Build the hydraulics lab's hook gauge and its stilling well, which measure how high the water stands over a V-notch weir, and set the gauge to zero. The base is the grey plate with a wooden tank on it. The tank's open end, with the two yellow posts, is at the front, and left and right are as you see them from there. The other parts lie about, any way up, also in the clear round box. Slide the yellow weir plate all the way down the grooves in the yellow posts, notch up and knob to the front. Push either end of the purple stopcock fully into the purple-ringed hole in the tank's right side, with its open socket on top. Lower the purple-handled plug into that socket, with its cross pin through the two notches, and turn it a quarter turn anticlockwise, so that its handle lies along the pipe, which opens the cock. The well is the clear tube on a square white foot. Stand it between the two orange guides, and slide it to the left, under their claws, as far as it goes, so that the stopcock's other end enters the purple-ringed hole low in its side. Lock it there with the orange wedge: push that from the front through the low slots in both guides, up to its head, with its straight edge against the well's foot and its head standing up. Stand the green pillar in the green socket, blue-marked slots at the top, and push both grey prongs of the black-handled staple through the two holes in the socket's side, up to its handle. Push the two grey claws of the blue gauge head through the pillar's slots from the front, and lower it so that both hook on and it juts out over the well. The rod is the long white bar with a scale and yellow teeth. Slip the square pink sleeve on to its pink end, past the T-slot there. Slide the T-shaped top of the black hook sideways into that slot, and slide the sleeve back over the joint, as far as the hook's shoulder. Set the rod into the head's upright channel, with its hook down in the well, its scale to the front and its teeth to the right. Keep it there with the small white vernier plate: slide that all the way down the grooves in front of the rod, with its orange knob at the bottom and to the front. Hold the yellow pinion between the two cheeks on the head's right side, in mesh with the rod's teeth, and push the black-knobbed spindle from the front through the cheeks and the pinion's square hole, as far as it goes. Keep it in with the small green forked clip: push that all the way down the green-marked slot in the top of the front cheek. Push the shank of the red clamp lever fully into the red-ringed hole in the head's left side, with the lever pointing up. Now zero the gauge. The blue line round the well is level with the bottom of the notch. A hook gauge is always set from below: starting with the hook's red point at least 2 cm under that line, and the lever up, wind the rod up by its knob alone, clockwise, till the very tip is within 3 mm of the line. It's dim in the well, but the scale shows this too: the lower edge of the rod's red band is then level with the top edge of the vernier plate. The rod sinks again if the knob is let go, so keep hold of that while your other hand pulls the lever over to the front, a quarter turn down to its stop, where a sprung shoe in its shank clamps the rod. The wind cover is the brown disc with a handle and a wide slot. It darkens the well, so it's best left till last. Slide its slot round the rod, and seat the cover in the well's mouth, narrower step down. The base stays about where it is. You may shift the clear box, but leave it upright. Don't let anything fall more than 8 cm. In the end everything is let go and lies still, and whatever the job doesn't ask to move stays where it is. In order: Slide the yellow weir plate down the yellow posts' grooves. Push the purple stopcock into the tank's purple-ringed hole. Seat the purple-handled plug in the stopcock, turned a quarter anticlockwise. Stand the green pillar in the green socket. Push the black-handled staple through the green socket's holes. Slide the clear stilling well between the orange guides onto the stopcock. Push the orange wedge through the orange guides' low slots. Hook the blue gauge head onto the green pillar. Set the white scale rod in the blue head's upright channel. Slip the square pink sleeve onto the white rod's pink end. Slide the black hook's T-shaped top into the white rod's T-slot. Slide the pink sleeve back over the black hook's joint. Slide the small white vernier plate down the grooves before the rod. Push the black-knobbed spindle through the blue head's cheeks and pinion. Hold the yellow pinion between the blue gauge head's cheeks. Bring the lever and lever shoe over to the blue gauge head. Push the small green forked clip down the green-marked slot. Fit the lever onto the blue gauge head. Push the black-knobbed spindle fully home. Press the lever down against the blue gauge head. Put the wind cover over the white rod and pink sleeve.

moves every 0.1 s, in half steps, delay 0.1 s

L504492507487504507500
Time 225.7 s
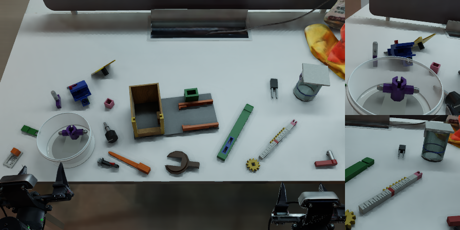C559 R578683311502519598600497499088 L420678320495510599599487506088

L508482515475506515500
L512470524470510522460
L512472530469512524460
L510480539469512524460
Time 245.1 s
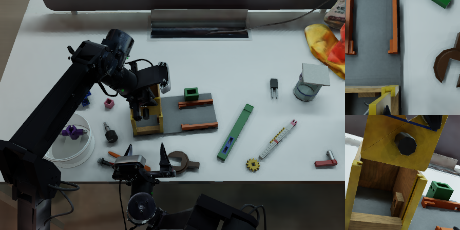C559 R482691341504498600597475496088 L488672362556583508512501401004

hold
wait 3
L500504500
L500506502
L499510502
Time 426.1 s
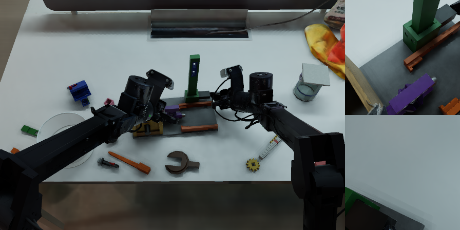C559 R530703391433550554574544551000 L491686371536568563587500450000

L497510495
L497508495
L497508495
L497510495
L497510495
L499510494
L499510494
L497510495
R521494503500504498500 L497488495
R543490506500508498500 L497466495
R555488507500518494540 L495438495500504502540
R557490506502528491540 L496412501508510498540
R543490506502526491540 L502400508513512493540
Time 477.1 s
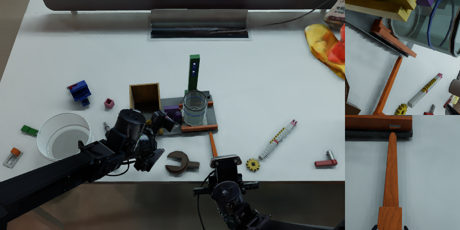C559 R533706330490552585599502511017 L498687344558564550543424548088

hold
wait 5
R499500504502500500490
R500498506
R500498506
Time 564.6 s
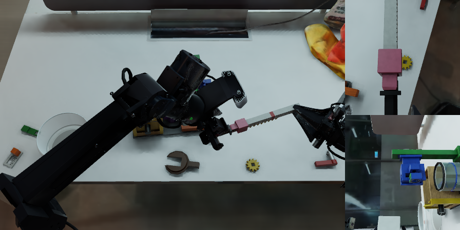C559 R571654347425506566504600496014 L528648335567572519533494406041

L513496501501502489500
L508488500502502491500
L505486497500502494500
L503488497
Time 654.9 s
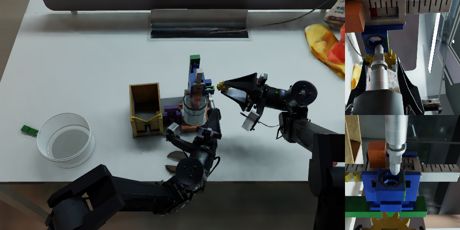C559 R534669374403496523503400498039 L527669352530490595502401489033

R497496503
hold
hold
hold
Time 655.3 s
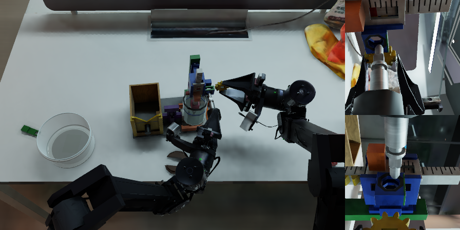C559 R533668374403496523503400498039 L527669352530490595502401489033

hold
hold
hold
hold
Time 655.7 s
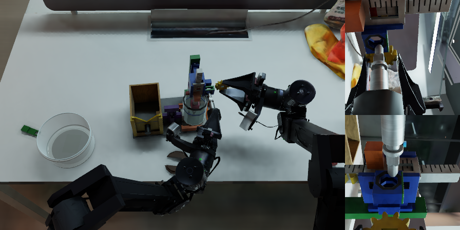C559 R533668374403496524504400498039 L527669352530490595502401488033

R496500501500504502490 L500502500500502502490
R495502503499506504490 L500504500501502504490
R495500503499504504490 L498504500
L497502503501502504490
R500504502
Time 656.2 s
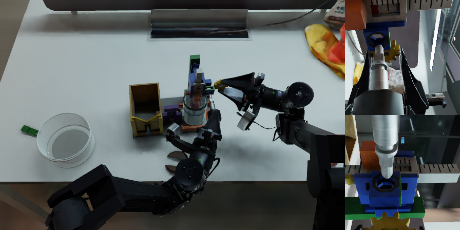C559 R532668375404494527505400498039 L527670352531490594504401488033

R500506502
R500506502
R500506502
R500504500
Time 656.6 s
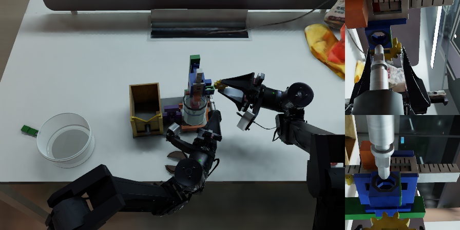C559 R532668375404494527506400499039 L527670352532490594504401488033

R500500500
hold
hold
hold
hold
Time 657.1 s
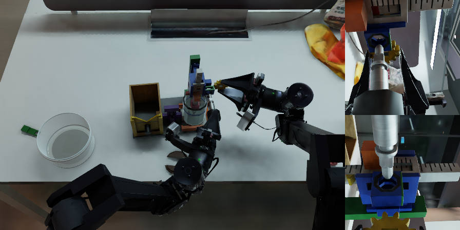C559 R532668375404494527506400499039 L527670352532490594504401488033

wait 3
R496500499
R493502498500504500490
R493502498
R496498499
R500492498
R500494494
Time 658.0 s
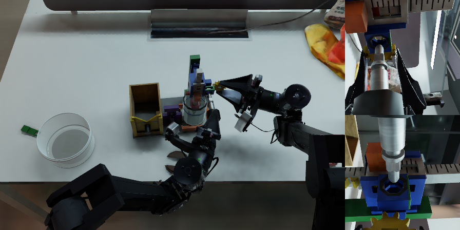C559 R531669375404494529506400500039 L527670352532490594505401488033

R500494494
R501492496
R495492497
R491492496
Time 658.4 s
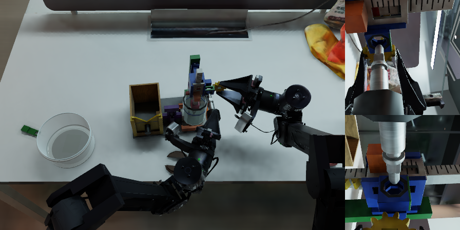C559 R531669374404494529506400501039 L527670352532490594505401488033

R487492497
R487494497
R491494498
R496494499
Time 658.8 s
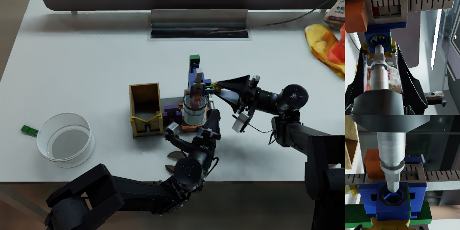C559 R529669374404494528506400500039 L527670352532490594505401488033

R500494500
R500494500
R500494500
R500494500
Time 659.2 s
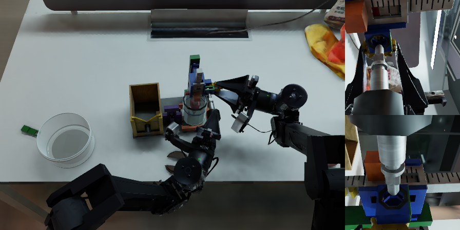C559 R529669374404494528506400500039 L527670352532490594505401488033

hold
hold
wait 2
R493500498
R487500497500498500490
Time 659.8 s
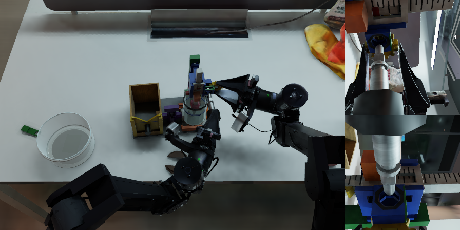C559 R529668374404494529506400499039 L527670352532490594505401488033

R481498497
R483498496
R487498499
R489498499
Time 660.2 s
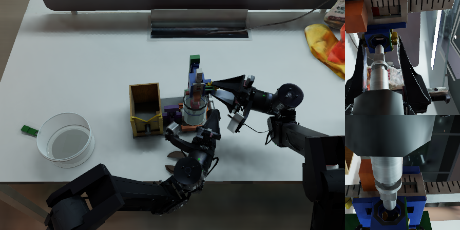C559 R526668373404494528506400499039 L527670352532490594505401488033

R489500499
R489498499
R489498499
R493498498
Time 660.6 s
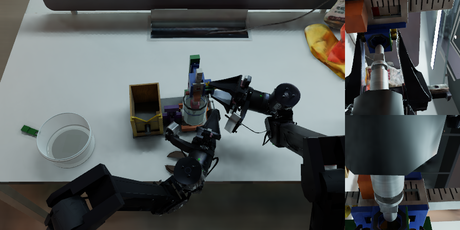C559 R524669373404494528506400499039 L527670352532490594505401488033

hold
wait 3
L499500504
L498498509500502498490
L499498513
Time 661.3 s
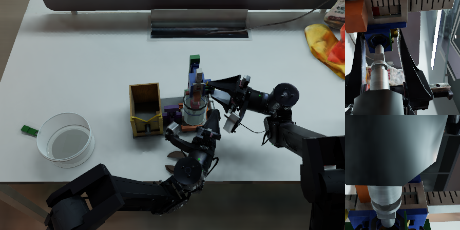C559 R523668373404494528506400499039 L527670352532490594505401488033

L498496517
L498496517
L500498515
L501502510
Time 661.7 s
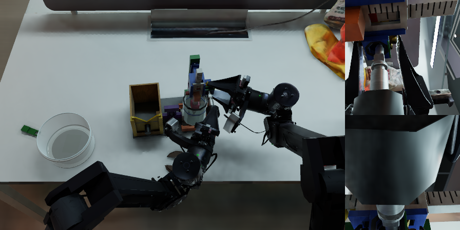C559 R523668373404494528506400499039 L526669355533490594504401488033

L503502505
L504504501
L502504501
L502504501
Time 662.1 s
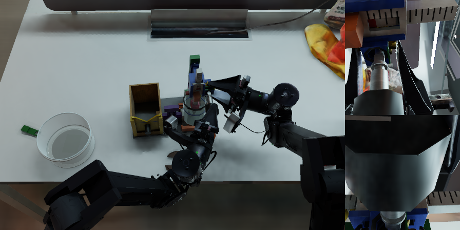C559 R523668373404494528506400499039 L526669356532490594504401488033

L502504500
hold
hold
hold
hold
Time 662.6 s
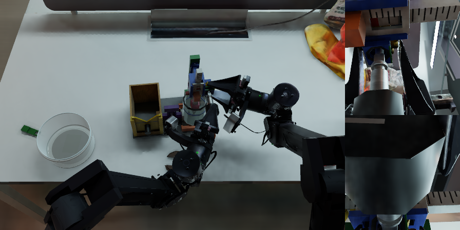C559 R523668373404494528506400499039 L526669356532490594504401488033

hold
L500500502
L503502503
L501500506
L498498507
L496500507
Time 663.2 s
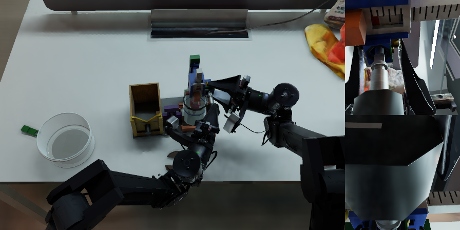C559 R523668373404494528506400499039 L526670356533490594503401488033

L498500507
L498502507
L500502508
L500502508
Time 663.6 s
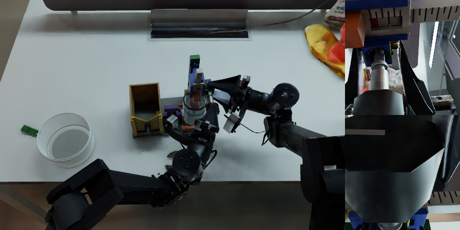C559 R523668373404494528506400499039 L526669357533490594503401488033

L502500508
L500498508
L498498509
L498498509
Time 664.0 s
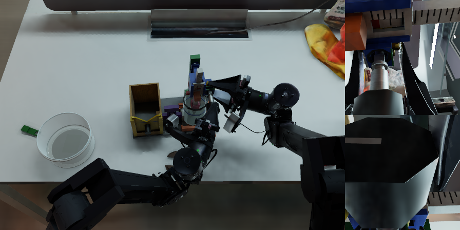C559 R523668373404494528506400499039 L526670358533490594503401488033

L498500509
L498500509
L499500511
L500500506
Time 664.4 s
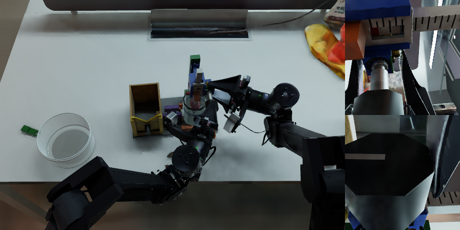C559 R523668373404494528506400499039 L526669359533490594503401488033

hold
hold
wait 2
R500502498500496500490 L500500500500498502490
R498502499 L500500498500496500490
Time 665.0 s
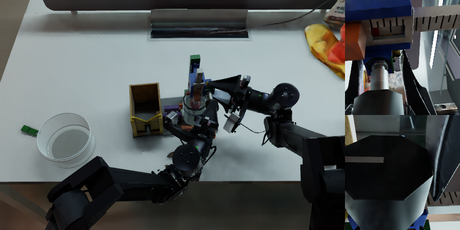C559 R523668373404494528506400499039 L526669360533490594503401488033

L498500500
L497502503
L499502502
hold
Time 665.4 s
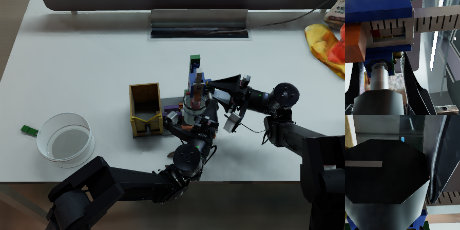C559 R523668373404494527506400499039 L526670360531490594503401488033

L500500502
hold
L500498500
hold
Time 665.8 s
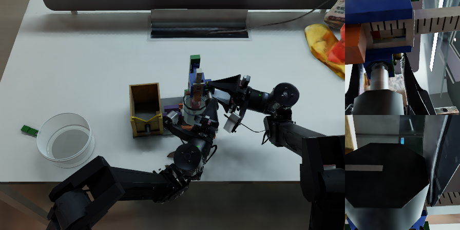C559 R523668373404494527506400499039 L526670360531490595503401488033

L498498500
L496498501
hold
L498500500
hold
L500500500
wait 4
L500500502
R500500498498500499490 L500500502
L499498504499500502490
R499498496 L499498504497500505490
R501498496 L501498504498500509490
L501498504499500511490
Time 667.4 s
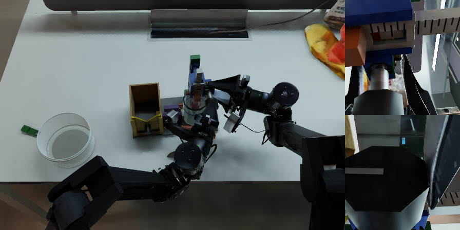C559 R523668373404495527506400500039 L526670361531491595505401489033

R499498496 L499500502
L499500502500500500490
L500500502500500494490
L500500502501500489490
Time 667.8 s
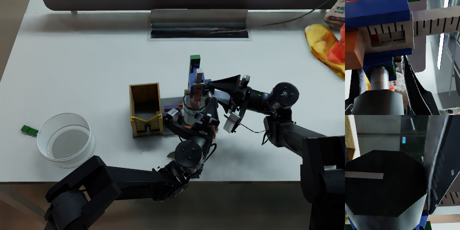C559 R523668373404495527505400500039 L526670361531493595509401490033

L500498502501500487490
L500498500501500487490
L500498500502500485490
L500498502502500485490
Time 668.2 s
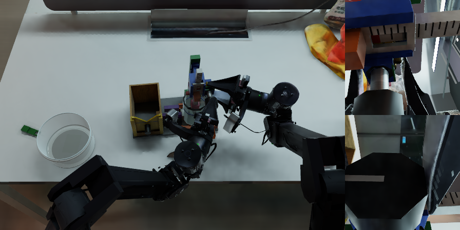C559 R523668373404495527505400500039 L526669362531491595503401489033

L500498502501500489490
L500498500500500492490
L498498500500500498490
L498498500500500502490
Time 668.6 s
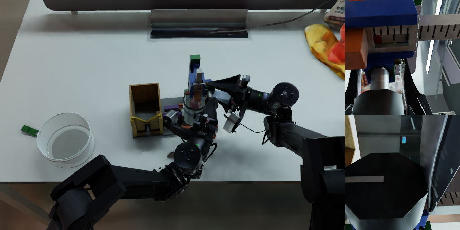C559 R523668373404495527505400500039 L526669362530489595499401489033

L498500500500500506490
L500500500498500509490
L502500500498500509490
hold
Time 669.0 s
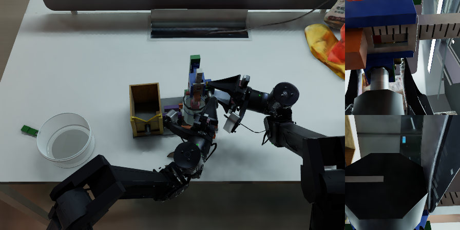C559 R523668373404495527505400500039 L526669362531490595501401489033

hold
hold
hold
L500500502
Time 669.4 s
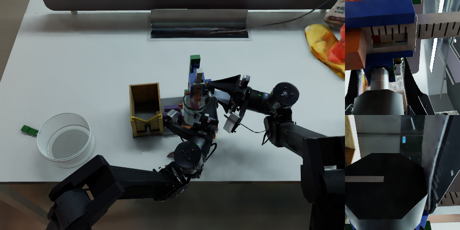C559 R523668373404495527505400500039 L526669362531490595503401489033

L499500504499500504490
L499498504500500506490
L499498504500500506490
L497500505500500506490
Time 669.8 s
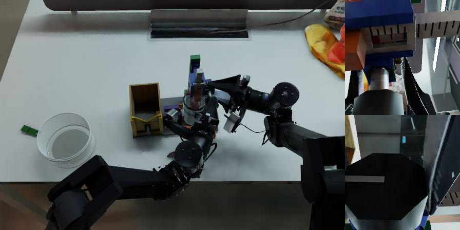C559 R523668373404495528505400500039 L526669362531492595505401490033

L498500507500502502490
L498500507501502498490
L498500507502502493490
L498500507501500489490
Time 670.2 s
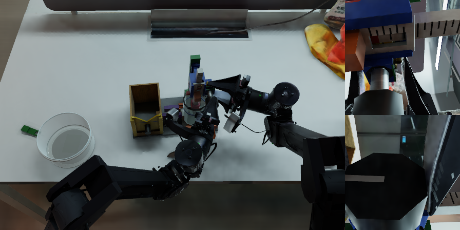C559 R523668373404495528505400500039 L526669362531492595507401490033

L498500507503500487490
L499500502502500485490
L500500502502500491490
L500498502
